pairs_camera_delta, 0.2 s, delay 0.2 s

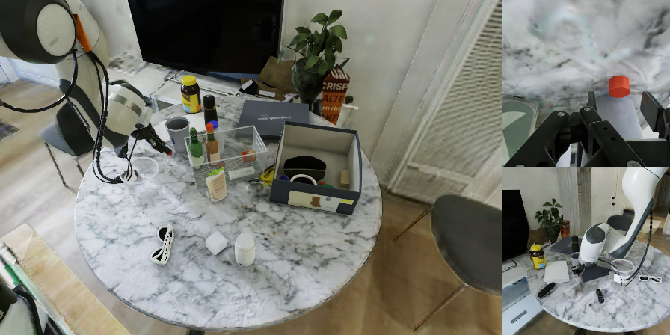R -323 -74 1061, 40 43 81, -57 -57 59, 50. Camera 731, 2 -72 -70

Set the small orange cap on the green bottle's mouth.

position x=+5 y=+5 z=+19 rotation rx=+0.4 ry=-0.5 rz=+0.2 grip=+1
